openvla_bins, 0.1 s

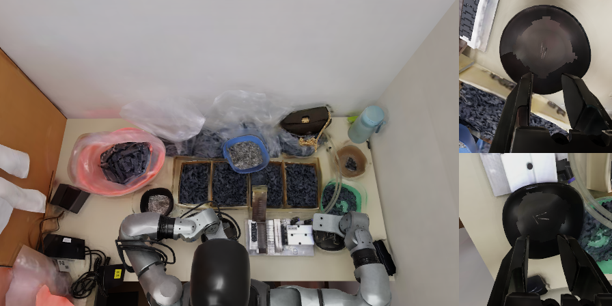R 322 244 1015, -7 36 93, 22 -90 37, 28. L -43 245 1019, 9 41 91, -88 46 -12, 29. Camera 1120, 0 -39 -92

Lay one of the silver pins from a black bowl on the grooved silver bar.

128 129 128 126 129 126 87 129 128 128 129 128 130 87
